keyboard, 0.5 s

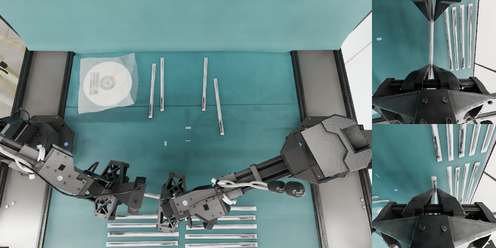R -60 739 -13, -21 98 4, -22 0 -98, 7. L -187 734 14, 22 97 -6, -19 -2 -98, 7. Camera 796, 0 96 29, 100 1 0

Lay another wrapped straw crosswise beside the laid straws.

R> a7 f11 s20 q10 x2 L> a10 f12 s42 q10 x2
